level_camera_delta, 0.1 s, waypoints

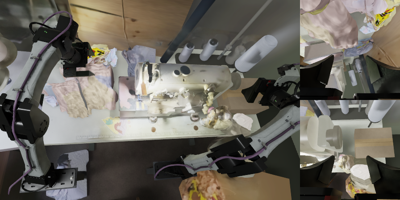R 532 543 311, -5 55 83, 100 1 6, 87. L -148 661 441, 18 94 29, -9 -28 96, 87. Camera 852, 16 90 40, 98 -17 0

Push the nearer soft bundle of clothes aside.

R500500500500500500501 L508506496492495500501
